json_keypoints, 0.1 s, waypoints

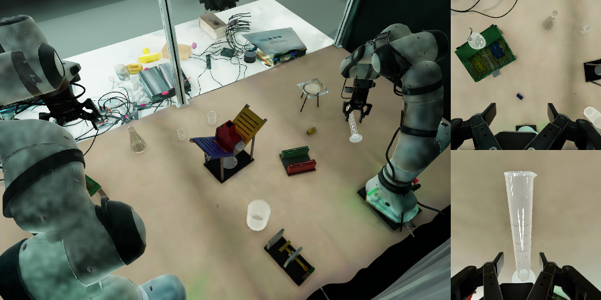R 371 -716 43, -40 29 -87, -61 -79 1, 64. L 514 494 498, -6 0 -100, -4 -100 0, 88. Camera -189 381 1154, 52 -29 -80, -49 -87 0
{"right": {"points": [419.2, -751.2, 147.7, 396.7, -682.7, 43.0, 346.0, -749.2, 43.8]}, "left": {"points": [521.3, 493.7, 617.6, 511.9, 439.4, 497.9, 516.2, 547.7, 497.6]}}

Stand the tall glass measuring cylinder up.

{"right": {"points": [416.0, -751.5, 130.8, 396.0, -683.3, 25.3, 345.2, -750.1, 25.2]}}
